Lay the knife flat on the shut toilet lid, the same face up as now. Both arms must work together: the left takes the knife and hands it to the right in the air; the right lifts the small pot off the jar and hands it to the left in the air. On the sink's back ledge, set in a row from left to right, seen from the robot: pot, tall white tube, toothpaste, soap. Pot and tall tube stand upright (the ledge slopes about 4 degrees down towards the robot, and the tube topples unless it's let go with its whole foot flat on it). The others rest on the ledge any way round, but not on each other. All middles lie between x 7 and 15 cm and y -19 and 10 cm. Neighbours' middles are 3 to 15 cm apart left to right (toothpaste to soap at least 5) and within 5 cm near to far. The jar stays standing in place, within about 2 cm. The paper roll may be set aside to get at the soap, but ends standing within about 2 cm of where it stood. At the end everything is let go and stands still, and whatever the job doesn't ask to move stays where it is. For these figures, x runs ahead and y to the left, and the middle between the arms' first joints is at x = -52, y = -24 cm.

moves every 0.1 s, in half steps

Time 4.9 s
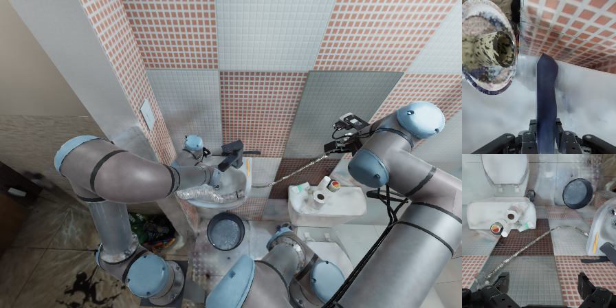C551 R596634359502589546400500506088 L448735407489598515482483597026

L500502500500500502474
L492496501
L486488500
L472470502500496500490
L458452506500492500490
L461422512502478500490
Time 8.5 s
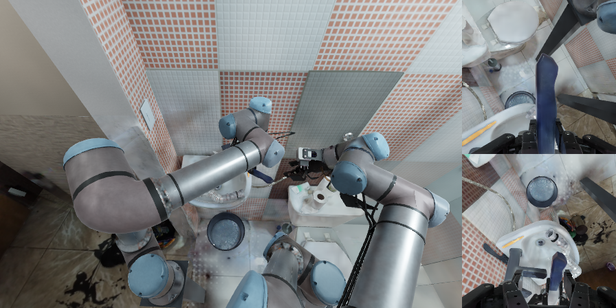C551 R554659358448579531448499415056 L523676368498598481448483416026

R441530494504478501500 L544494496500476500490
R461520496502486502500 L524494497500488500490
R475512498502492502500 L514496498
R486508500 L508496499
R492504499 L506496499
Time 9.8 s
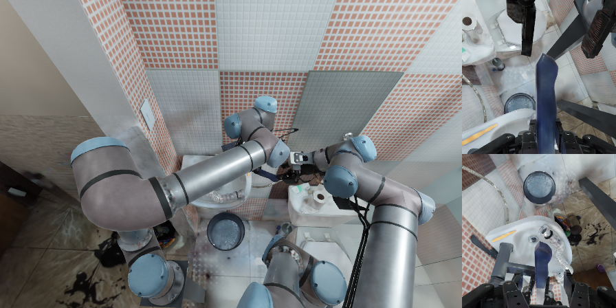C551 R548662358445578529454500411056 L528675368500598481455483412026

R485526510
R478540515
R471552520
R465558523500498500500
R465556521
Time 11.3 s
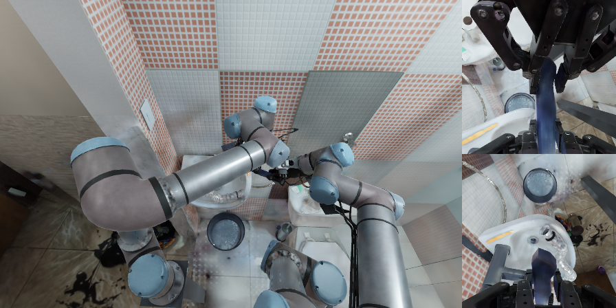C551 R540674362445578528455501411030 L528675368500598481455483412026

R502500502500500500471
R502500502 L499500496498500500529
R502500500 L499500496498500500529
R502500500 L499500496498500500529
L499500496498500500529
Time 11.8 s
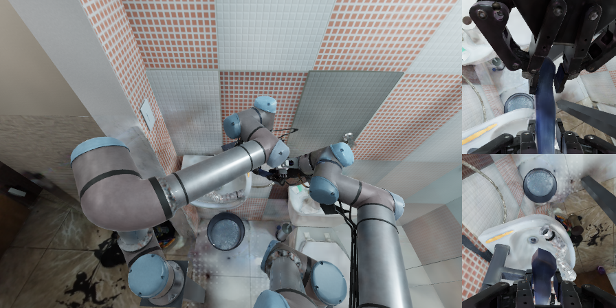C551 R540675362445578528455501410030 L528675368499598481455483412037

L500480498500500500526
L500458500500500500510
L477424507
L452396515
L438396519
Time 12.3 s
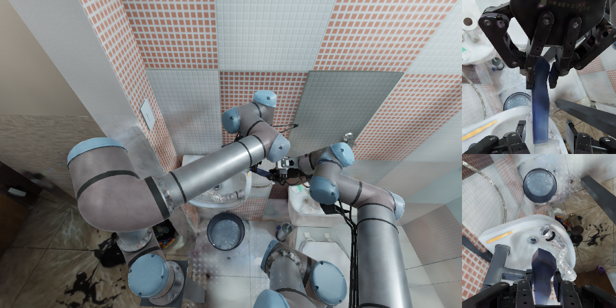C551 R541675362445578528455501411030 L525668368499598480455482412055

L432404520
L448430516
L465454511
L481474507
L490486503
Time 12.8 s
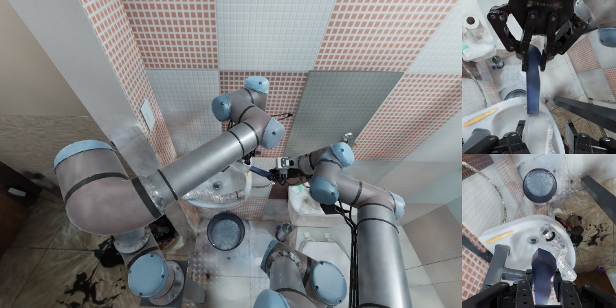C551 R541675362445578528455501411030 L518658370499598480455482412055

L494492503
L498496502
hold
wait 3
R516512498 L500502500502506498500
R531524493 L498502500506512497500
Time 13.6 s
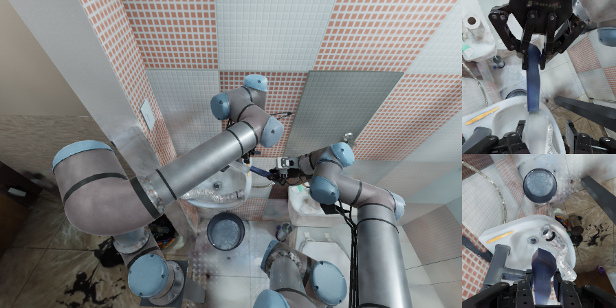C551 R541675362445578528455501411030 L518657371500598481455483412055

R573554485 L492504501514530496500
R608582478498502500490 L488506502521546495500
R645600471498504500490 L484506502527562494500
R669608467498506500490 L482506505533572493500
R685608465498508500490 L482506505535578493506
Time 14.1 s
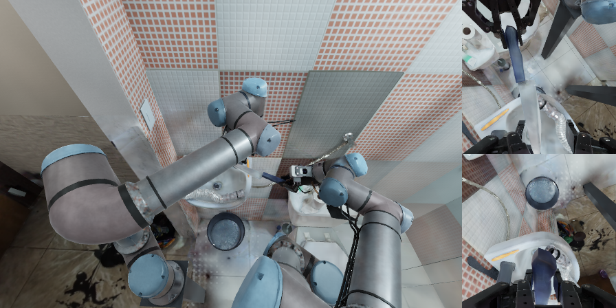C551 R558686360446579529454501411030 L516658371499600492434494425055

R693606464498510500490 L480506505537580493506
R699604463498512502490 L480506505539582492508
R701604463498512502490 L480508505539584490508
R702604461500512502490 L480508505539584490506
R703604463500512502490 L480508505539584490505
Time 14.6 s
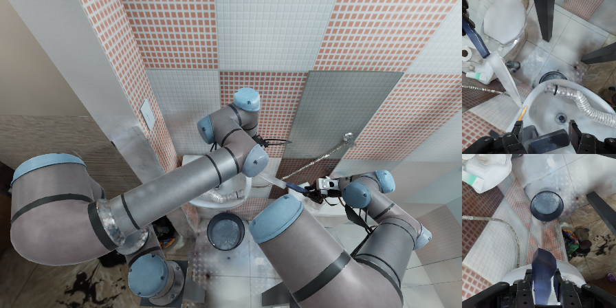C551 R588701355447579532449500414030 L513658372505599512409510459063

R702604461500512500490 L480506505539584492505
R702604461500514500490 L480506505539584492500
R696608457500514500490 L482506505539584492505
R687614455500514500490 L482506505539584492500
R672626445500516500490 L482506503539584492505
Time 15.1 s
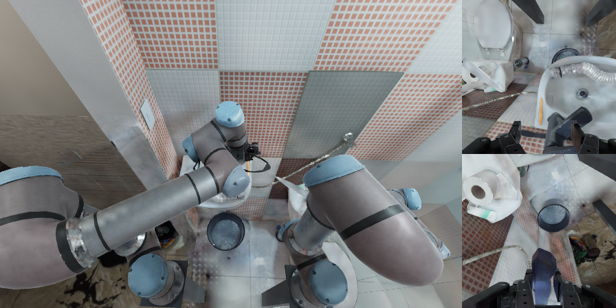C551 R618717350449579535443500418030 L511659373519595526402518505068

R659636439500516500490 L480506503539584492500
R639650427500518500490 L480506503539584492505
R624660419500518502490 L480508503539584490500
R608672412500520502490 L482508503539584490505
R593680404500522502490 L482506503539584490500
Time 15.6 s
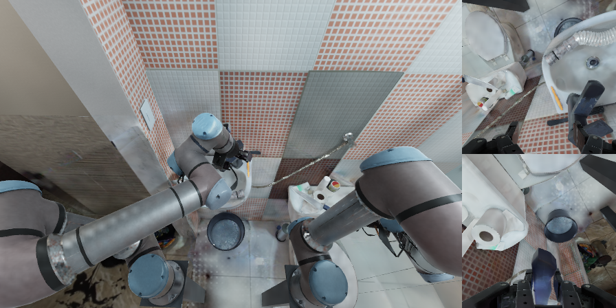C551 R639739339453579540436501423030 L508660374537587533415517550073

R584688399498522502490 L482506503541584490505
R578690398498522500490 L482506501541584490500
R576692396500522500490 L482506501539582490500
R574692396500522500490 L482506501537578491500
R576692396500522500490 L484506500531564493500
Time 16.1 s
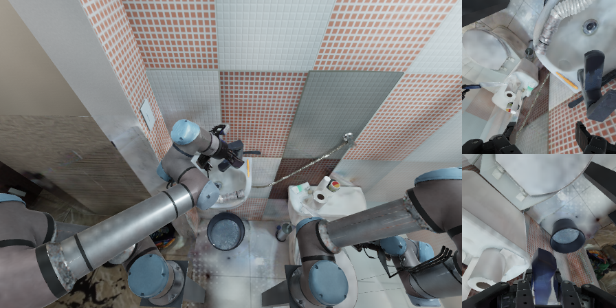C551 R652767324458579545428500431030 L505660375555578530444507583078

R574692396500522500490 L488506500525552494500
R574694396500524502490 L492506499516534498500
R574694396500524502490 L494506499510522499500
R572694397500522502490 L498506498504512499500
R572694399500522500490 L498504498
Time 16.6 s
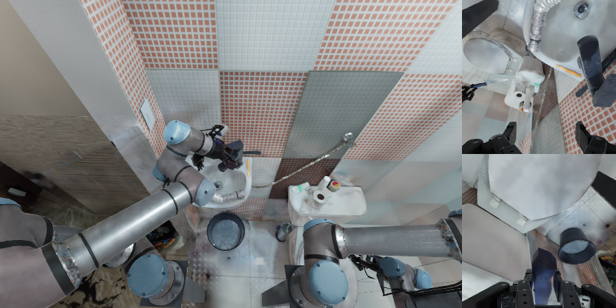C551 R664796309463579549420500440030 L504660375561574526460500592078

R567696401500520500490 L500504498
R561698402500518500490 L500504498
R553702407500516500490 L500504500
R546706411500514500490 L500504500
R536710416500510500490
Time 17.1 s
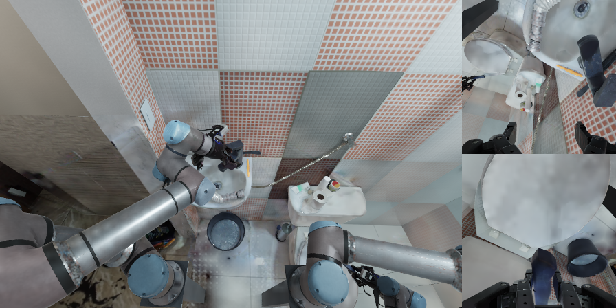C551 R674825294468579553415500448030 L504661375562574526461500592078

R527714421500506502490
R519718424
R514720427
R510714432
R509708436
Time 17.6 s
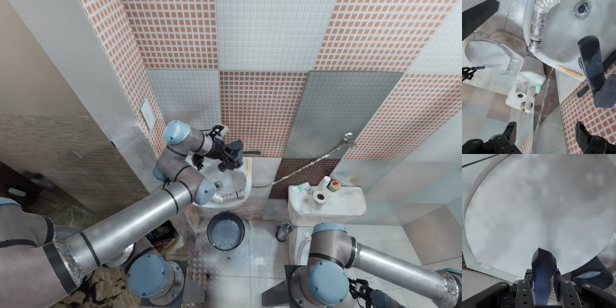C551 R678857283469579553414500449030 L504661375562575525461500592078

R504686445
R503666453
R499634468
R497606478
R496582488
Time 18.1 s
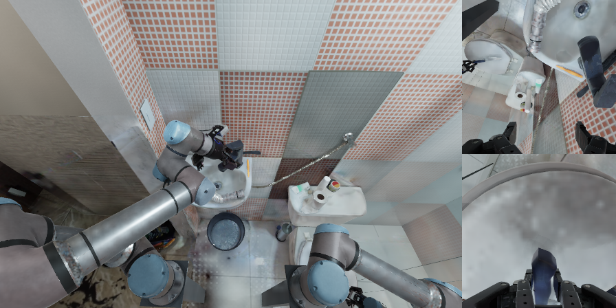C551 R680881276469579553414500449030 L504661375561575526461500592078

R495566495
R494550499
R494538499
R494526501
R494516501
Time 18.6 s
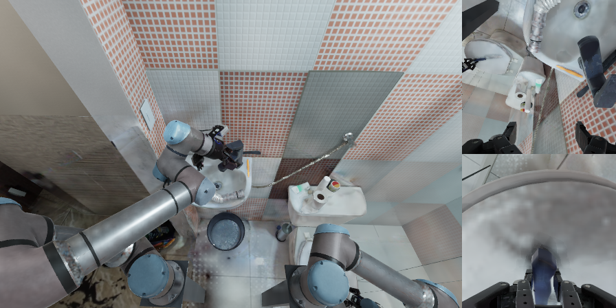C551 R680888276469579553414500449030 L504661375561575526461500592078

R494508501
R494504501
R494502501
R494502501
R496502501
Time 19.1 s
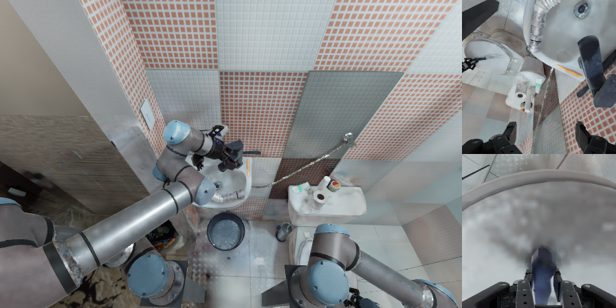C551 R679889276469579553414500449030 L504661375562575526461500592078

hold
hold
hold
R500500500500500498526
R502500500500500498526
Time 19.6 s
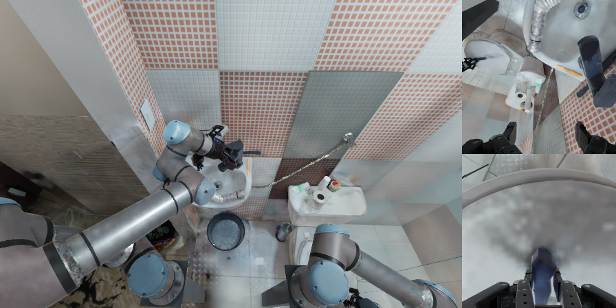C551 R679889276468579553414500449030 L504661375562575526461500592078

R502500500500500498526
R500500502500500500526
R500486502500502500517
R502474502
R503440506500500500507
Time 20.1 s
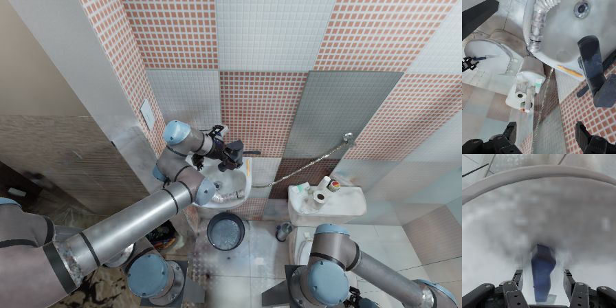C551 R678888276469579553414500450056 L504661375562575526461500592078

R507408507500500500507
R506396513500500500515
R507392517500500500515
R504418514500500500508
R505444509500500500507
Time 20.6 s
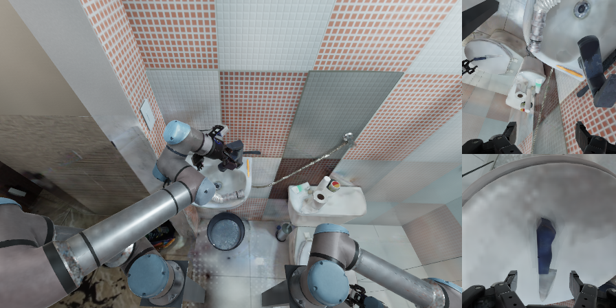C551 R679874278469578554414500450070 L504661375562575526461500592078

R505468505
R505482503
R504490501
R504494499
R504496499
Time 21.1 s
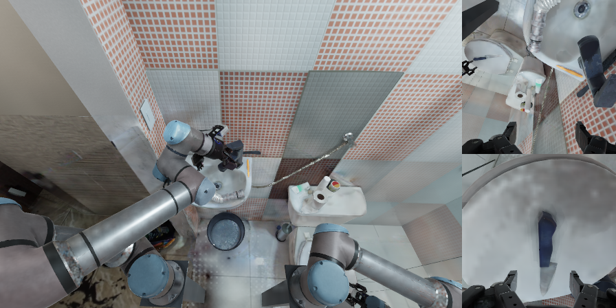C551 R679871278469578554414500450070 L504661375562575526461500592078

hold
hold
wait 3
R499486508
R498468516
R498422539504502501500
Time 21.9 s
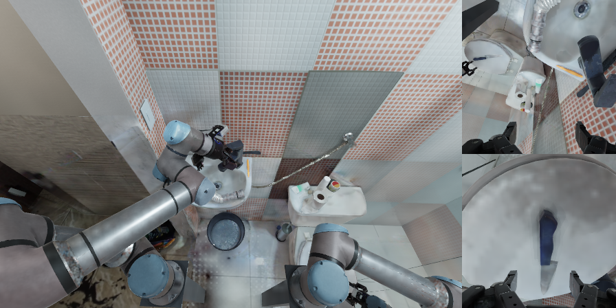C551 R679869279469578554414500450070 L504661375562575526461500592078

R496382557507504503500
R495344576509506505500
R495320588509508505500
R494304598511508505504
R493296602511508506500
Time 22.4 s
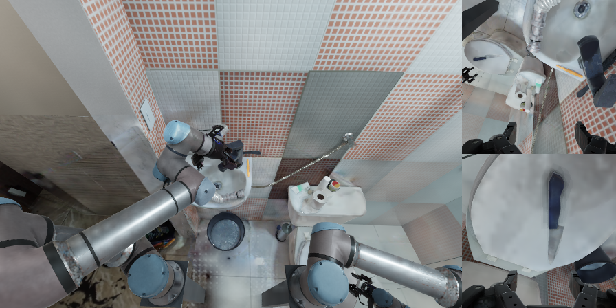C551 R679847290469575558412500452070 L504661375562575526461500592078

R493296608511508506505
R492298614511506506505
R493306622511504506500
R493312630511502506500
R494320642513502506500
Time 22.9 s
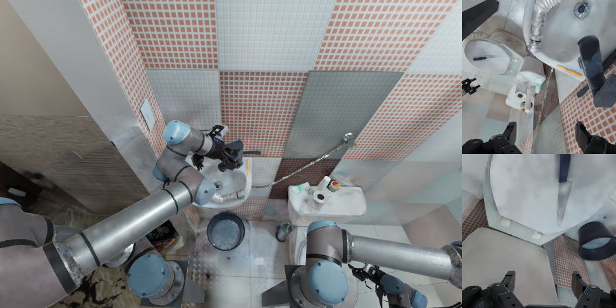C551 R679817307468571563411500455075 L504661375562575526461500592078

R494328652513500508500
R495336662513498508500
R496340668513496508500
R497344674513496508500
R497346676513496508500
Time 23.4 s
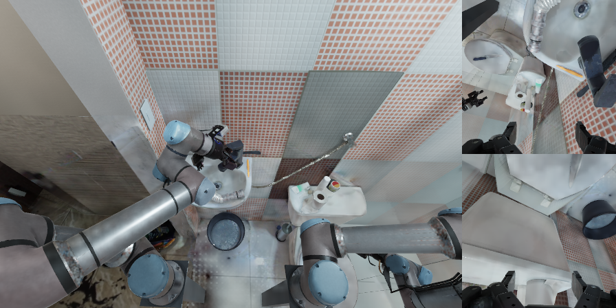C551 R679793331465565567411499454075 L504661375562575526461500592078

R496348678513496508500
R496348678513494508500
R498360678515494508500
R497370676515494508500
R497398674515494508500
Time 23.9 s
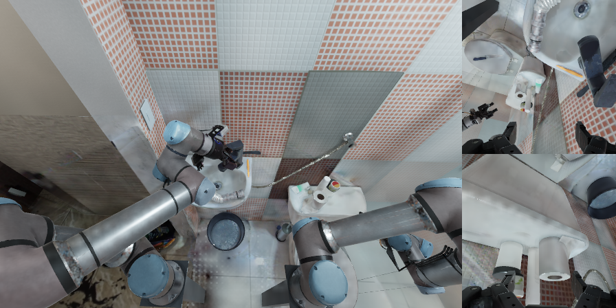C551 R679771358460559571413499452075 L504661375562575526461500592078

R494420671515494508500
R492456667515494508500
R492486665515494508500
R488514657516494510500
R488532653516494510500
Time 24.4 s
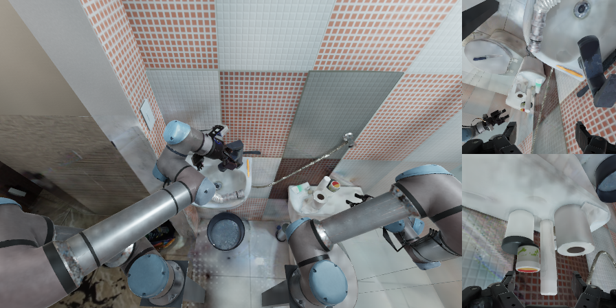C551 R678765383456551574414500449075 L504661375562575526461500592078

R488536627513496508500
R491534602511496506500
R492524568509498505500
R496516539
R497510521
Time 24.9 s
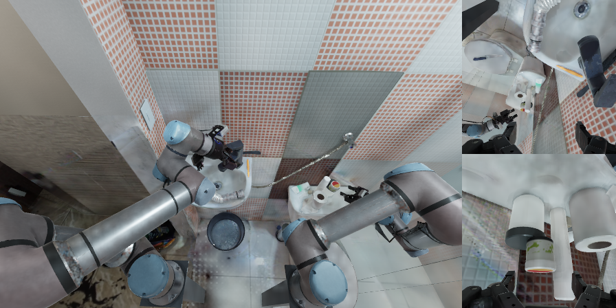C551 R677769397453546576415500447075 L504661375562575526461500592078

R497506510
R499506504
R498504502
R500504500
hold
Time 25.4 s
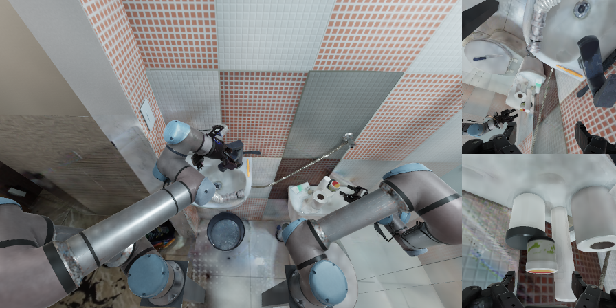C551 R676769398453545576415500447075 L504661375562575526461500592078

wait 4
R498504502
R495508507
R488522518
R482534529
R475546540
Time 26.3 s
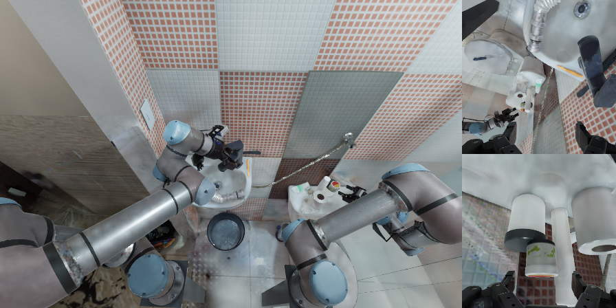C551 R675772399453545576415500447075 L504661375562575526461500592078

R472554546
R469558549
R469558551500500498500
R470552545
R473546540
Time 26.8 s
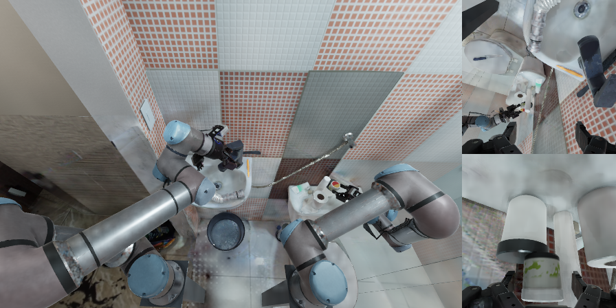C551 R671780406453545576415500447075 L504661375562575526461500592078

R480536531
R485526524
R490518516500500500460
R493510509500500500460
R495506507500500500460
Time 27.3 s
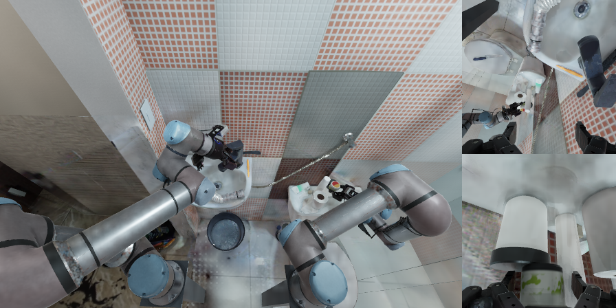C551 R669784409453546576415501447067 L504661375562575526461500592078

R497502505
R498502502500500500460
R498500502498500500460
R498500500498500500460
R498500500498500500460
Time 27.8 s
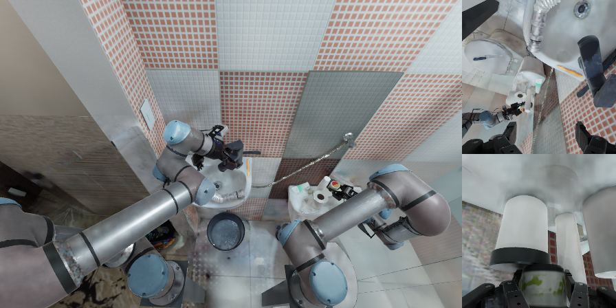C551 R669784410453546576415500447056 L504661375562575526461500592078

hold
hold
R500490498
R500478498
R500446498
